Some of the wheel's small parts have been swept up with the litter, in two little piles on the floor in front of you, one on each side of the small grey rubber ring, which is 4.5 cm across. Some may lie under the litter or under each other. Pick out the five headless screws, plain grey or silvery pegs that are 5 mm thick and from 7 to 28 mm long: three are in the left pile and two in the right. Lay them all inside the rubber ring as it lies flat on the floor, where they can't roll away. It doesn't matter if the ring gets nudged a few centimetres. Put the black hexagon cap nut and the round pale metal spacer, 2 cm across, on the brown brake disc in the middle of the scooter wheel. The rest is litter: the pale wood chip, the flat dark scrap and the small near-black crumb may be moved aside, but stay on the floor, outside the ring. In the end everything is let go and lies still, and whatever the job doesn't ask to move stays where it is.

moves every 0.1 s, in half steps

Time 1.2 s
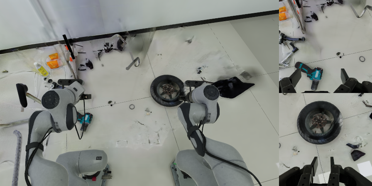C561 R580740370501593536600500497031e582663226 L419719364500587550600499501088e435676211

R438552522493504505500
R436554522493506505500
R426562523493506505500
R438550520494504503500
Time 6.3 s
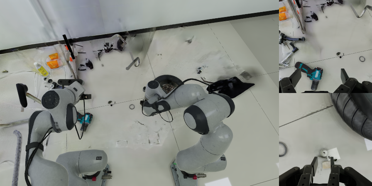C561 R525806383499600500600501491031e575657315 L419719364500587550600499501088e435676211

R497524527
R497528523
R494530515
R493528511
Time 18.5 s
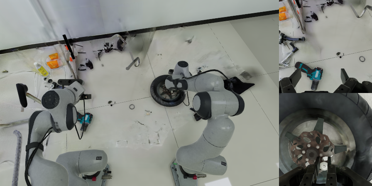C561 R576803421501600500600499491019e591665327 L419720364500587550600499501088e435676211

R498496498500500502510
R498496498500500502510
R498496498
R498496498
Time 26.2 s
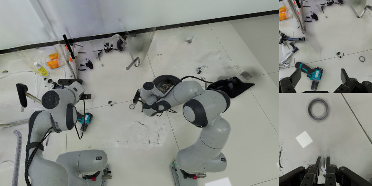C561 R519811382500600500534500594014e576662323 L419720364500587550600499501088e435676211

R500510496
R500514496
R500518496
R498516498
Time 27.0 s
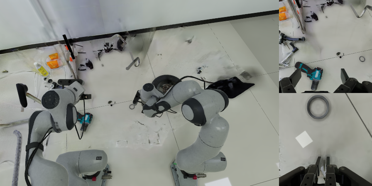C561 R519814382500600500534500594014e575663325 L419720364500587550600499501088e435676211

R498506500
R498504500
R498504500
hold
hold
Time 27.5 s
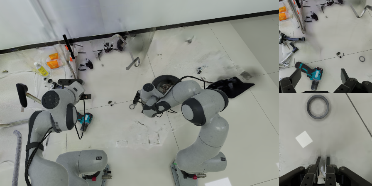C561 R519815382500600500534500594014e575663325 L419720364500587550600499501088e435676211

R498502500500500500486
R498502500500500500486
R498502500500500500486
hold
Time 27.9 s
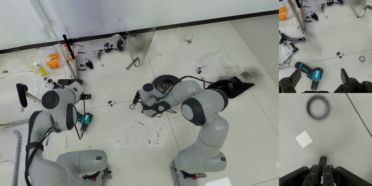C561 R519815382500600500534500594003e575663325 L419720364500587550600499501088e435676211

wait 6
R500488500
R500478500
R488460503500504500498
R476446505500508500498
R451444510498512500498
R433448514498514498498
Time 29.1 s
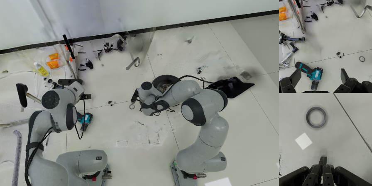C561 R515812384499600501536499593003e575663325 L419720364500587550600499501088e435676211

R437456512498512498498
R427470511496512499498
R419484512494512501498
R431494511494510501498
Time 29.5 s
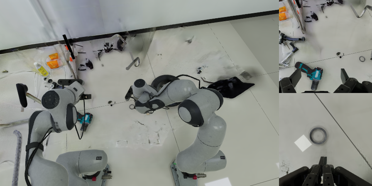C561 R505807387500600503541497591003e571664325 L419720364500587550600499501088e435676211

R433502514492512501498
R441506513492512501498
R449504514494512501498
R455508512494512501498
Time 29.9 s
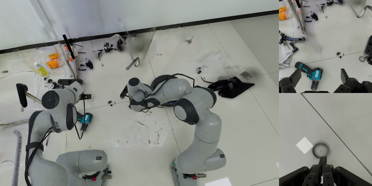C561 R495808390500600502546498589003e567669329 L419720364500587550600499501088e435676211

R465508508494510501497
R472508505494510499498
R480504502494508499498
R488506499496510499497
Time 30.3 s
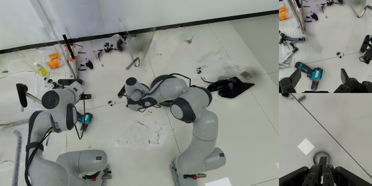C561 R491811392500600501549499587003e564672332 L419720364500587550600499501087e435676211

R492506499496510499497
R496504497496510499497
R498502496496506500497
R498500496
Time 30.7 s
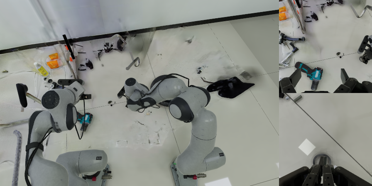C561 R491813392500600501552499585003e563673333 L419720364500587550600499501087e435676211

R498496498
R496496499
R496494499
R496494499
R496494499
R496494499
R496494499
R496494499
R496494497
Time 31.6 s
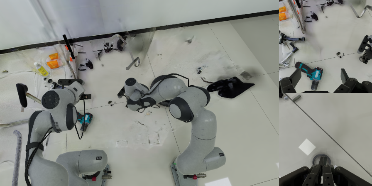C561 R491813392500600501553499585003e563673333 L419720364500587550600499501087e435676211

R496494497
R498496496
R497496494
R499496494
R499496494
R499496494
R499496494
R499498494
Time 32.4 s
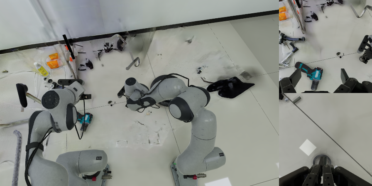C561 R490813392500600500554500584003e563673333 L419720364500587550600499501087e435676211

R500498496
R501498496
R502498498
R502498498
R502498498
R502498498
R502498498
R498498498
R494498499
R494498499
R496498500
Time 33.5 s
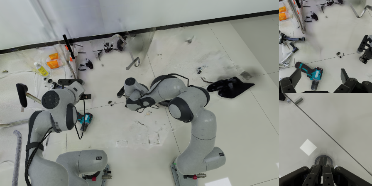C561 R489813391500600500554500584003e563673333 L419720364500587550600499501087e435676211

hold
hold
hold
hold
R502500500500500500514
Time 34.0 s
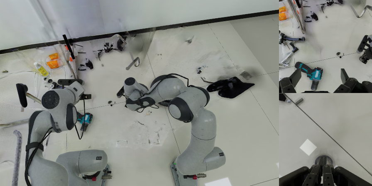C561 R489813392500600500554500584003e562673333 L419720364500587550600499501087e435676211

R500500500500500500513
R500500500500500500513
hold
hold
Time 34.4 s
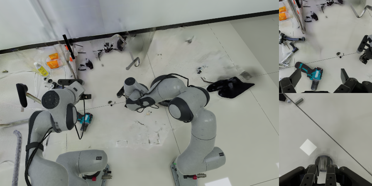C561 R489813391500600500554500584016e562673333 L419720364500587550600499501087e435676211

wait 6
R504490500500506500500
R508478499500512500500
R533472492500526500500
R559468487502538498500
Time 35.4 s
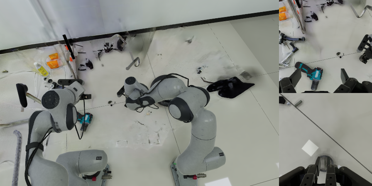C561 R490812392499600498558502581016e563673332 L419720364500587550600499501087e435676211

R588468479503544496500
R609472468503546496500
R606474463504540498500
R610478460504540500500
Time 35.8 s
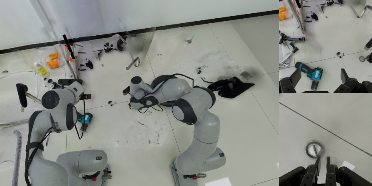C561 R501810390500600497573502569016e566668328 L419720364500587550600499501087e435676211

R610480458506542499500
R600482461506538499500
R592484462506538499500
R582486466506538499500
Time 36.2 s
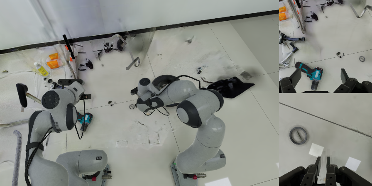C561 R514810387500600497583501555016e570663323 L419720364500587550600499501087e435676211

R573486469506536499500
R555488473506528499500
R547490476506528499500
R540492479506528499500
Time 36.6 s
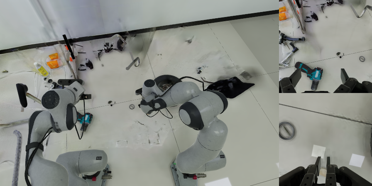C561 R521810385500600498590501544016e572661320 L419720364500587550600499501087e435676211

R538492479504528500500
R536492479504526500500
R534492482506524501500
R528496484506530501500
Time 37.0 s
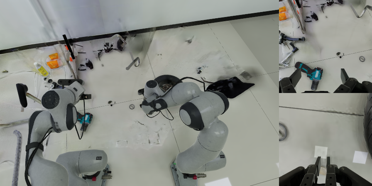C561 R524811384500600497594501535016e572660319 L419720364500587550600499501087e435676211

R526500485506536499500
R522502483504536500500
R516498486504526500500
R510494487506516499500
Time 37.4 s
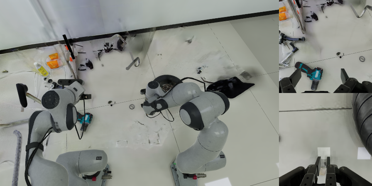C561 R526812384500600497597501523016e572660319 L419720364500587550600499501087e435676211

R506492487506510499500
R506492485506508499500
R506492485504506500500
R508492487504506500500
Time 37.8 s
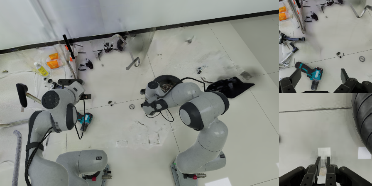C561 R526812384500600498598500521016e572660319 L419720364500587550600499501087e435676211

R508492487504506500500
R508492487504506500500
R508492487504506500500
R508492487504506500500
R508492487504506500500
R509492489504506500500
R509490491
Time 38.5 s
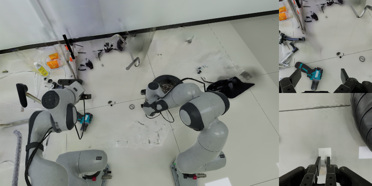C561 R526812382500600498598501519016e572659319 L419720364500587550600499501087e435676211

R507490495
R504492498
R502496500
hold
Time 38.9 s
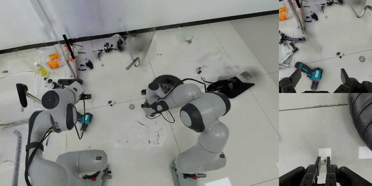C561 R527811382500600499598500519016e572659317 L419720364500587550600499501087e435676211

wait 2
R500502500502494500500
R500504502502488500500
R500506502502488500500
R502510502502488500500
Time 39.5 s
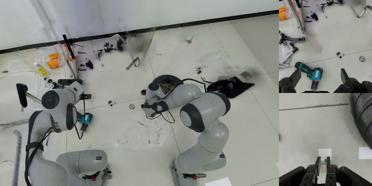C561 R526811382500600499598501519016e572659317 L419719364500587550600499501087e435676211

R502514504502488500500
R504518503500490498500
R505520505500490498500
R503522506500490498500
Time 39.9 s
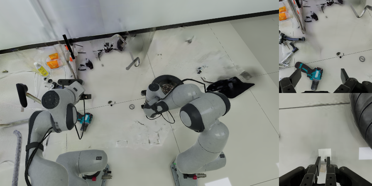C561 R526812381500600500598500520016e572659317 L419719364500587550600499501087e435676211

R503522506500490498500
R501522506500490500500
R501522508500490500500
R501522508500490500500
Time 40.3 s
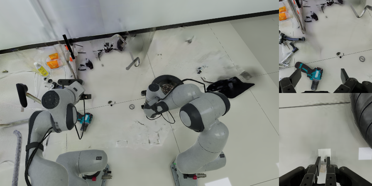C561 R527812381500600500598500520016e572659318 L419719364500587550600499501087e435676211

R501522508500490500500
R501520508500492500500
R499520508500492500500
R499518508500490498500
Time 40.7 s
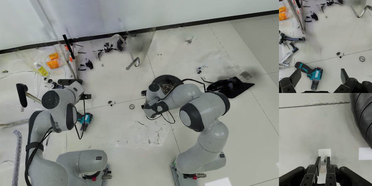C561 R527813381500600500598500520016e572659318 L419719364500587550600499501087e435676211

R499518506500490498500
R499518506500492498500
R499518508500492500500
R501518508500492500500
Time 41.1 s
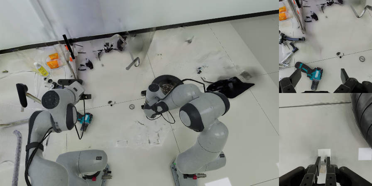C561 R526813381500600500598500521016e572659318 L419719364500587550600499501087e435676211

R501518508500492500500
R501518508500492498500
R501518506500492498500
R501518506500492498500
R501518506500492500500
R501518506500492500500
R501518506500492500500
R501518508498492500500
R501516508498492498500
R501516508498494500500
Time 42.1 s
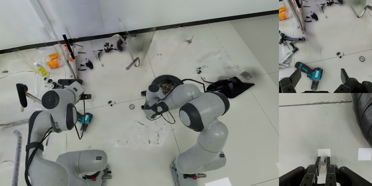C561 R527813381500600500598500521016e572659318 L419719364500587550600499501087e435676211

R499514510
R499512512
R499510512
R499510512
R499510512
R499510512
R499510512
R499510512
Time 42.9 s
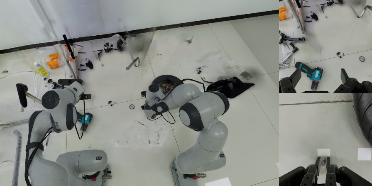C561 R527814381500600500597500523016e572660319 L419719364500587550600499501087e435676211

R499508512
R497506508
R497504504
R496500500
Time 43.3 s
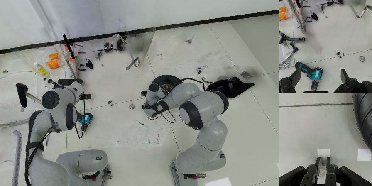C561 R527815382500600499597500524016e572661321 L419719364500587550600499501087e435676211

R496498499
R496498499
R496498499
R496498499500500500484
R496498497500500500484
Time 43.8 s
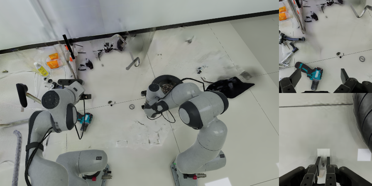C561 R527815382500600500597500524009e572661321 L419719364500587550600499501087e435676211

R496498497500500500485
R496498497
R496498497
R496498497
R496498497
R496498497
R498498498
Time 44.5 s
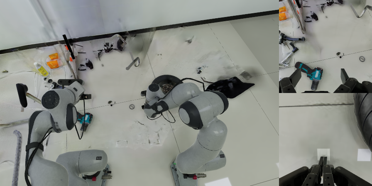C561 R527815382500600500597500524003e572661321 L419719364500587550600499501087e435676211

hold
R500486498
R500472498
R482456502
R468440506
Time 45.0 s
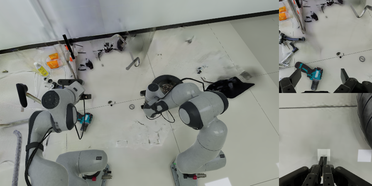C561 R525814383499600500597501525003e572661320 L419719364500587550600499501087e435676211

R447442509500500498497
R429450509
R424464507
R414478507498506498497
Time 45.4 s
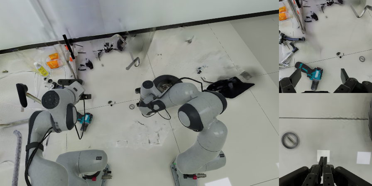C561 R515808386499600502596500528003e570660319 L419719364500587550600499501087e435676211

R408488507496506499497
R414498509496506499497
R417508512494506499497
R427512513496506499497
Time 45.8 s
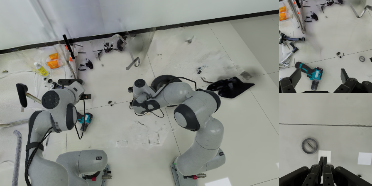C561 R502806387499600501596501528003e565662321 L419719364500587550600499501087e435676211

R437512514496506497497
R459510511496506497497
R469512512498506496497
R477512511500506496497
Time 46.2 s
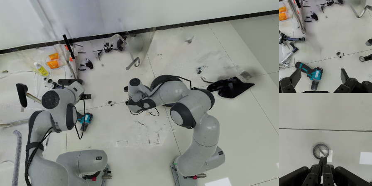C561 R495808388498600500596502528003e562666324 L419719364500587550600499501087e435676211

R481514508500506496497
R483514506499506494497
R489510505499506494497
R495510505499504494497
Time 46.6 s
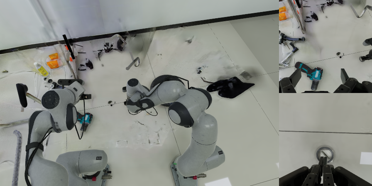C561 R492810389498600500596502528003e561668326 L419719364500587550600499501087e435676211

R499512504500504496497
R502514504500504496497
R502514504500504496497
R503512506501504496497
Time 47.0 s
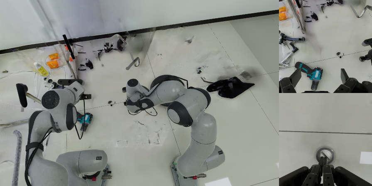C561 R492812388498600499596502528003e560669327 L419719364500587550600499501087e435676211

R501510506501504496497
R499508506501506496497
R499504504502506498497
R499502504502506498497
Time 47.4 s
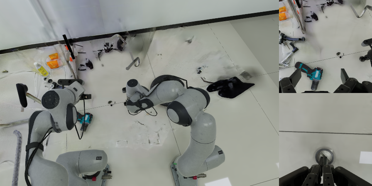C561 R492813389499600499596501528003e560670328 L419719364500587550600499501087e435676211

R499500504
R499500504502504498497
R499500504502504498497
R499500504502504498497
R499500504502504498497
R499500504502504498497
R499500504
hold
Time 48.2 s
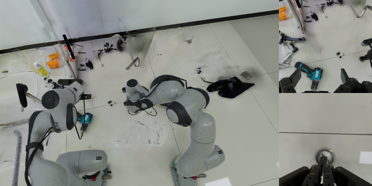C561 R492813389499600500596501527003e559670328 L419719364500587550600499501087e435676211

hold
hold
hold
hold
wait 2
